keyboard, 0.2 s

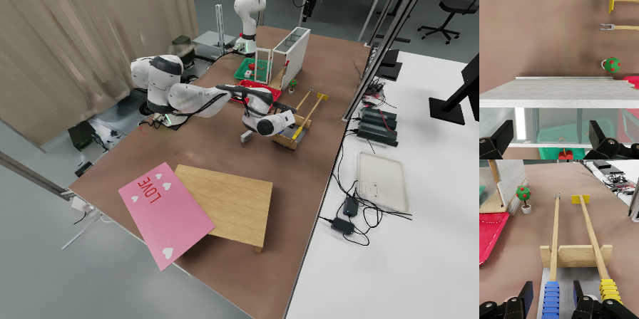R 247 749 815, 45 55 71, 84 1 -54, 50. L 415 462 1426, 0 100 1, -52 1 -85, 87. Camera 864, -2 81 59, 100 2 0

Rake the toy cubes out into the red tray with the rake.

R> d25 r2 s24 k2 j1
